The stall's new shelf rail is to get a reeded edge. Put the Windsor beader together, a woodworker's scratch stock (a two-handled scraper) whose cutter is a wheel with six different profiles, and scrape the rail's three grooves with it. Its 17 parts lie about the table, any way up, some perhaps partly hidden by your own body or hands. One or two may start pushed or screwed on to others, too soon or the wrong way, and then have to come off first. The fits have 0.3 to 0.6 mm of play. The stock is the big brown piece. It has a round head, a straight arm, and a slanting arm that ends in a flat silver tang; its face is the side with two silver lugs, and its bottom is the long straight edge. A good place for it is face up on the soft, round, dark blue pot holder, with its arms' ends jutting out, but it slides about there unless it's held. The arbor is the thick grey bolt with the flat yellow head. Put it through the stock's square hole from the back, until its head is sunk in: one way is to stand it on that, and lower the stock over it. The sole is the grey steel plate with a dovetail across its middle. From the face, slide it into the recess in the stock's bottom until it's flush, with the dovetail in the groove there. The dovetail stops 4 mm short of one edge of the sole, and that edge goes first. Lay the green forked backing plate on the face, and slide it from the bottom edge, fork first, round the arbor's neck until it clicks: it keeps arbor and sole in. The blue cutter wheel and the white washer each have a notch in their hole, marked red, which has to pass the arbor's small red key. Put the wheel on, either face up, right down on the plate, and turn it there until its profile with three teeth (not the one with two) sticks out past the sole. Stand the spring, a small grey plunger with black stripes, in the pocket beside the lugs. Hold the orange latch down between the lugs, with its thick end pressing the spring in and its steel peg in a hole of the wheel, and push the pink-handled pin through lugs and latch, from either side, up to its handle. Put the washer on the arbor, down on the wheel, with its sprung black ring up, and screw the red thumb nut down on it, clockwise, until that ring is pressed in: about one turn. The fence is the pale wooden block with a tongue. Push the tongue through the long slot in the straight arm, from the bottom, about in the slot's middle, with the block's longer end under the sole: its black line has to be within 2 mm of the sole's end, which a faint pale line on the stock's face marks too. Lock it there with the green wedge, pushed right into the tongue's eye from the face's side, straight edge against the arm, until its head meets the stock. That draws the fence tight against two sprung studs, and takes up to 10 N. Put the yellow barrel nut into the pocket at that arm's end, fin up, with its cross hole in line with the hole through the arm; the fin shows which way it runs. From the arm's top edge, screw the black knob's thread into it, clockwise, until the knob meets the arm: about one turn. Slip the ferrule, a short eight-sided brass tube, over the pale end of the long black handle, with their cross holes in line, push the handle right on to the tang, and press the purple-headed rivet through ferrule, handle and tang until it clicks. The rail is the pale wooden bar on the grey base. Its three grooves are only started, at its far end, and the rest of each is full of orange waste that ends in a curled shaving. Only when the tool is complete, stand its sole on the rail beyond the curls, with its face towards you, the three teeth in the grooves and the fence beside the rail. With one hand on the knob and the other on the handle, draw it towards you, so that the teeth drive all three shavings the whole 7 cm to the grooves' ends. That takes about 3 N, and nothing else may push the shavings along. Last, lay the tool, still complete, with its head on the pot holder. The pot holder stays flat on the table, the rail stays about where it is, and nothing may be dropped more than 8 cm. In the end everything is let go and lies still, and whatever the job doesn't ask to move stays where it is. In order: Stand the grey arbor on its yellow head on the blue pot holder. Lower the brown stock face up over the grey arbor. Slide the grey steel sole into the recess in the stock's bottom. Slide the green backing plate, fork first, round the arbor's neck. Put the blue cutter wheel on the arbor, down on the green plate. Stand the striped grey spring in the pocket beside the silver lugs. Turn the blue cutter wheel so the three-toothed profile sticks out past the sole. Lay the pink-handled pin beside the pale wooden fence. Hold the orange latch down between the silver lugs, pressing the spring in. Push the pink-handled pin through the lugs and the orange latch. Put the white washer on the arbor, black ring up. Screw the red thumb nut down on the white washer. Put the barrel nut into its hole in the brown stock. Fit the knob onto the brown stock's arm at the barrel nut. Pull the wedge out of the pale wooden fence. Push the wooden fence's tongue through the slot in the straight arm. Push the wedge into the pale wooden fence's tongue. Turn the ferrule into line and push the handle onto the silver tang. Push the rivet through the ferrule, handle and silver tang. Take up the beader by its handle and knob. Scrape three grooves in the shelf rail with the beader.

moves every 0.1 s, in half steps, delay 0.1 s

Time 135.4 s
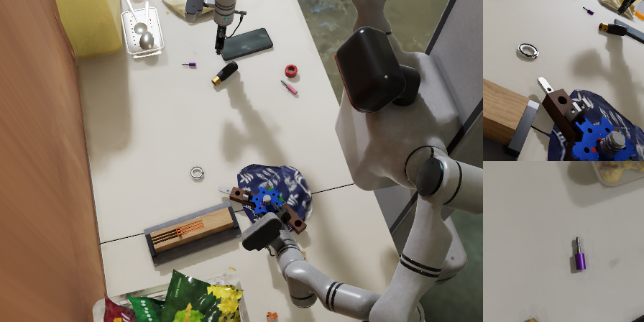C563 R484833517489599502510499599011e511705493 L519832387484564575578462549037e572752305

R498512500
R498514500
R500516498
R500516500
R498514500
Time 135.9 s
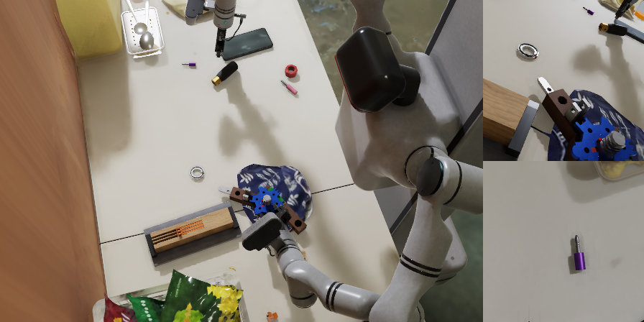C563 R484836517489599502510499599011e511708493 L519832387484564575578462549037e572752305

R500508500
hold
hold
hold
R502490476492502505490
R504480452486502507490
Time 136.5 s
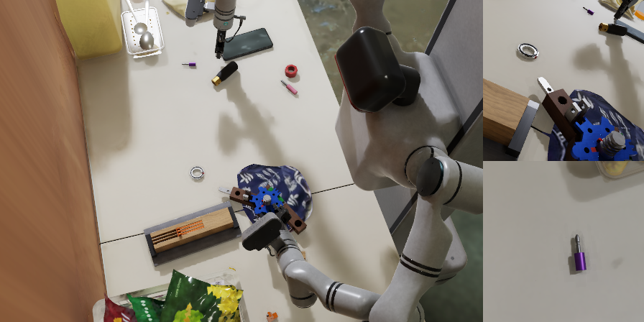C563 R484837514488599500510501600011e511708494 L519832387484564575578462549037e572752305

R506470443482504507490
R502466442482504507490
R503466438480506507490
R501474460486504505490
R503476462488504505490
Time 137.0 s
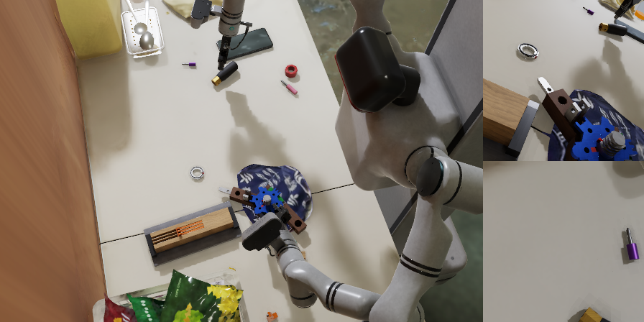C563 R486830499483597485513517598011e516700500 L519832387484564575578462549037e572752305

R504472448484504507490
R507468435480504507490
R506476466488504505490
R505480462488504503490
R504476446488504503490
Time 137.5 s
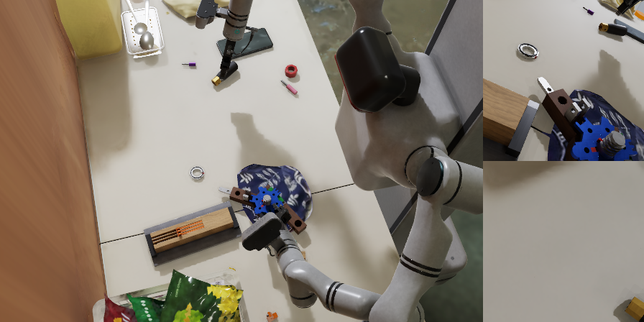C563 R487824485478594473514531594011e521696504 L519832387484564575578462549037e572752305

R507474433486504503490
R503480458490502503490
R507486459494502500490
R508486445496504498490
R509482429496504498490
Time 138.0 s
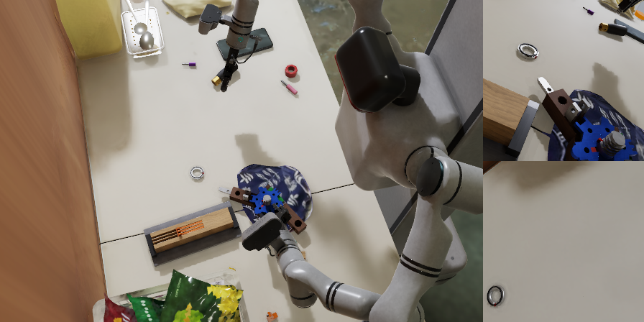C563 R490820470477591465516539591011e523694506 L519832387484564575578462549037e572752305

R503488454
R505492454502502498490
R508496443504504494490
R510492421504502494490
R506496447
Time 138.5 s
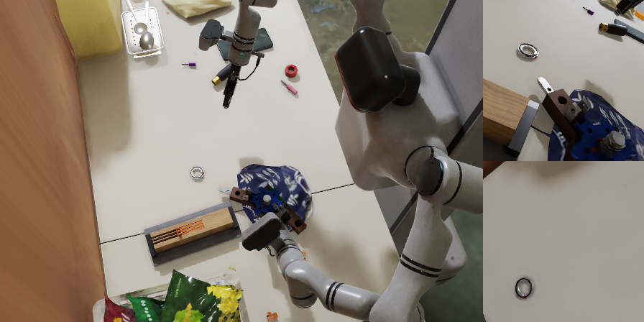C563 R491817455478592468521537591011e519693500 L519832387484564575578462549037e572752305

R508498447506500494490
R510502441511504491490e455484411
R510498417511498491490
R508500441510492495490
R506498441508500495490e483482405
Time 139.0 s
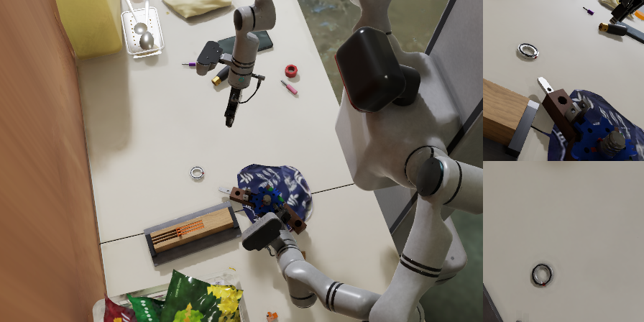C563 R493817440484595475525529593011e512690481 L519832387484564575578462549037e572752305

R510502439511504491490e495472354
R510500421511500491490
R501496436508504495490e501498428
R512500443507506491490e494516468
R508504445513506491490
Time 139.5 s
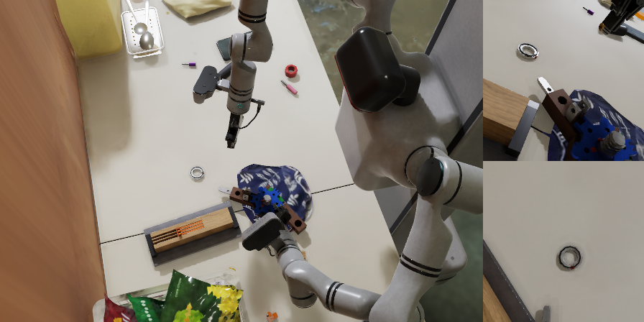C563 R495818426490598484529518594011e510689460 L519832387484564575578462549037e572752305

R513502429513504491490
R513506459512504493490
R512504451510502493490
R510506443513504491490
R514506423511502491490
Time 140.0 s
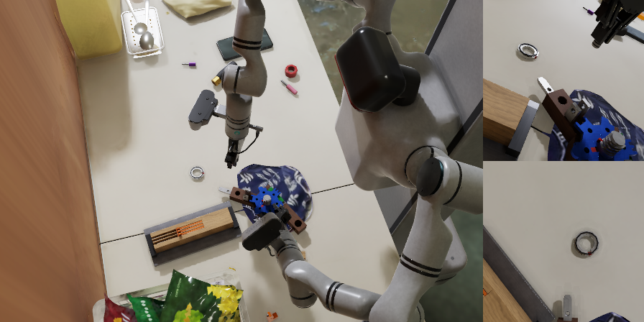C563 R496818410496600494534507594011e509696450 L519832387484564575578462549037e572752305

R515508457510500493490
R512528475506500496490
R505544486
R507544485504500498490
R504538494
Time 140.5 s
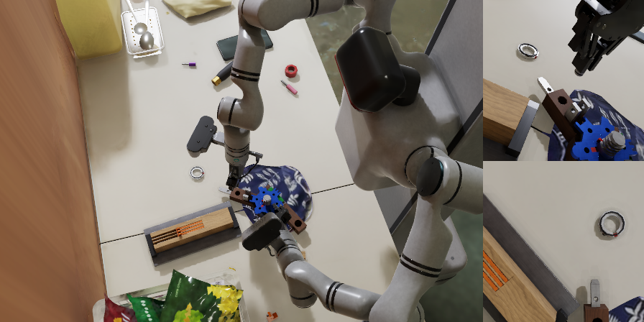C563 R498825402499600499535501594011e510706440 L519832387484564575578462549037e572752305

R504532500
R502528504
R498518500e496520502
R500514500
R500516502
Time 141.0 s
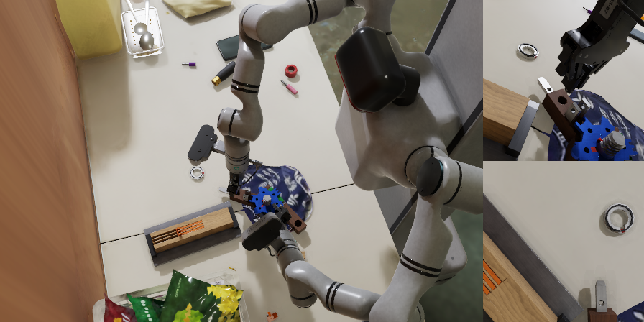C563 R499831402500600499535501594011e510712439 L519832387484564575578462549037e572752305

R500516502
R498516502
R498516500
R498512502
R500506502
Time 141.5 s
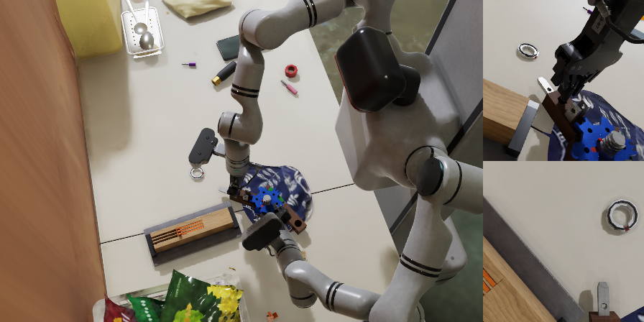C563 R499834402500600499536501593011e510715438 L519832387484564575578462549037e572752305

hold
hold
hold
R498502500
R500504500
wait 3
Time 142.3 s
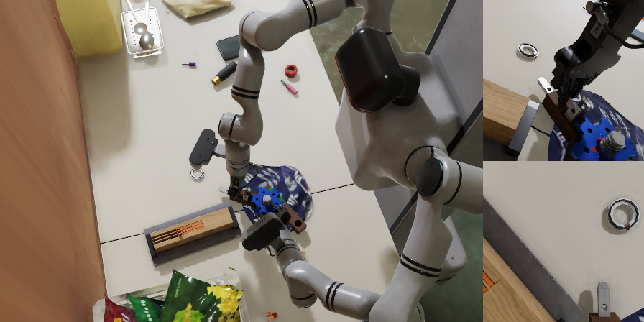C563 R499835402500600500535500594011e510716438 L519832387484564575578462549037e572752305

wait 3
R500504500
R500506500
R500508500
R500508500
R500504500
hold
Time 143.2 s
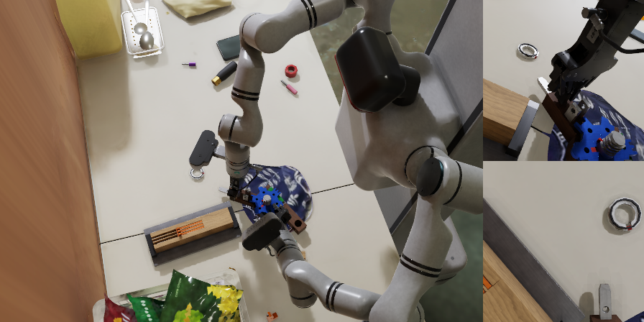C563 R498836402500600500535501594011e510717438 L519832387484564575578462549037e572752305

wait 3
R502506500
R500512500
R500510500
R500504500
R500502500
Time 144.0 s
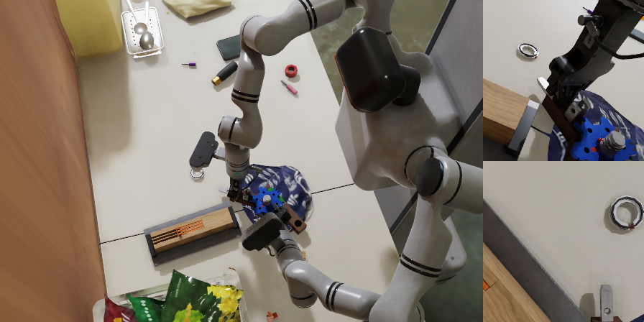C563 R499838402500600500535500594011e511718438 L519832387484564575578462549037e572752305

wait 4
R500500500500500500514
R500500500500500500506
hold
hold
hold
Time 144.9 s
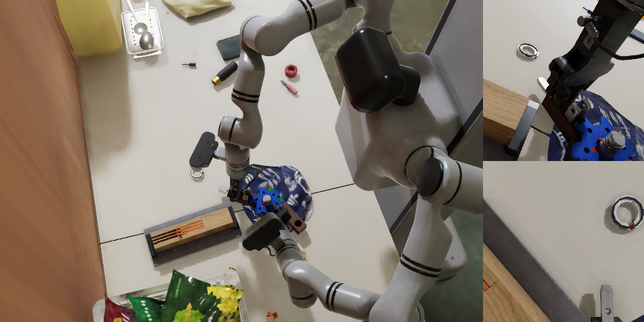C563 R498838402500600500535501594017e510717438 L519832387484564575578462549037e573750304

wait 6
R500478500 L520496495494500500500
R500458500 L541490489486500499500
R500454498500508500500 L559488478480502497500
R504462500500516500500 L560486472478502498500
R508472499500514500500 L548488474482502499500
